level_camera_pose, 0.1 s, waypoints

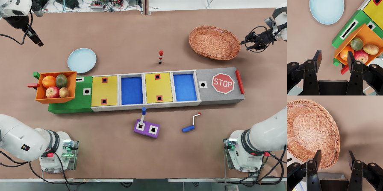R 628 927 670, -47 87 17, 81 50 -31, 57. L -507 646 513, 0 100 0, 66 0 -75, 50. Camera 1036, -2 94 34, 100 2 0
R657732417453587517581550469057 L373661378500600500566500425050

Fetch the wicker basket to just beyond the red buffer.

R654737419454587517581549469058
